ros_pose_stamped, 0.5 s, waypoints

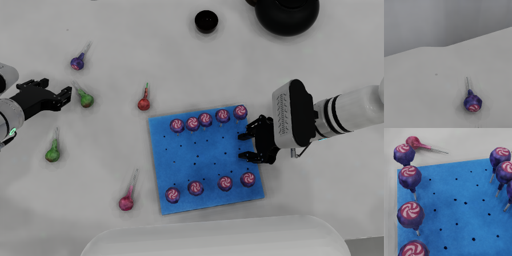R 317 -101 24, 6 58 -81, 100 -10 1, 31. L 457 258 51, 64 -29 -71, -42 -91 0, 45. Camera 103 20 774, 33 -3 -94, -8 -100 0
right_pose: {position: {x: 0.3167, y: -0.1011, z: 0.0243}, orientation: {x: -0.704, y: -0.639, z: -0.230, w: 0.205}}
right_gripper: {position: 0.0310}
left_pose: {position: {x: 0.4575, y: 0.2581, z: 0.0506}, orientation: {x: 0.905, y: -0.197, z: 0.369, w: 0.080}}
left_gripper: {position: 0.0449}

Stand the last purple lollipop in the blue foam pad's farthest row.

right_pose: {position: {x: 0.3146, y: -0.1038, z: 0.0215}, orientation: {x: -0.705, y: -0.641, z: -0.225, w: 0.203}}
right_gripper: {position: 0.0306}
left_pose: {position: {x: 0.5234, y: 0.2288, z: 0.0223}, orientation: {x: 0.904, y: -0.198, z: 0.371, w: 0.082}}
left_gripper: {position: 0.0461}
